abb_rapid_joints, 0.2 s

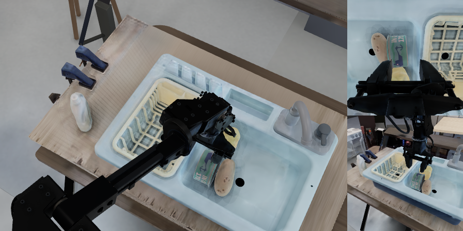R joints -15 2 14 2 74 -16, 303 -79 129, 1 0 -100, 1 100 0, 44. Camera 14 -178 840, 40 22 -89, 49 -87 0
MoveAbsJ [-15.3,1.7,13.6,2.5,73.9,-16.1], vmax, fine, tool0;
g_MoveTo 44.3;

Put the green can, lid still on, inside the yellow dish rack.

MoveAbsJ [-18.4,2.7,13.4,3.0,73.0,-23.5], vmax, fine, tool0;
g_MoveTo 44.5;
